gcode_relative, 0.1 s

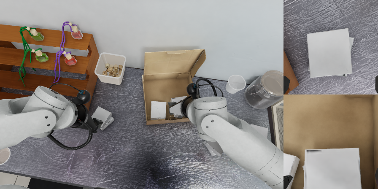R 417 -99 102, 49 16 -86, 30 -95 -1, 82. L 296 222 133, 28 -13 -95, -41 -91 0, 82. Camera 106 9 815, 40 7 -91, 17 -99 0

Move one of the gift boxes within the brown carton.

T1 G91 G1 X3.2 Y0.6 Z-2.5 A0.4 B-1.8 C0.0 S82.2
